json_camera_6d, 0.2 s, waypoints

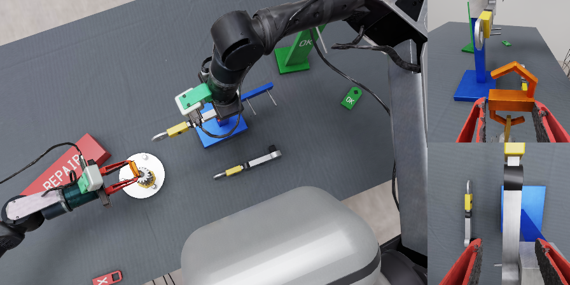R 5 -73 659, -14 32 94, -43 -87 23, 40. L -191 67 697, 89 -36 29, 43 88 -23, 36. Camera 919, 0 -22 -97
{"right": {"position": [0.005, -0.073, 0.659], "rotation": [-0.890, 0.374, -0.262, -0.434, -0.872, 0.228], "gripper": 0.040}, "left": {"position": [-0.191, 0.067, 0.697], "rotation": [0.170, -0.324, -0.931, 0.427, 0.875, -0.227], "gripper": 0.036}}

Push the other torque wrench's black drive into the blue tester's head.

{"right": {"position": [0.015, -0.080, 0.637], "rotation": [-0.894, 0.366, -0.256, -0.422, -0.882, 0.210], "gripper": 0.040}, "left": {"position": [-0.157, 0.056, 0.704], "rotation": [0.167, -0.308, -0.937, 0.416, 0.883, -0.216], "gripper": 0.000}}
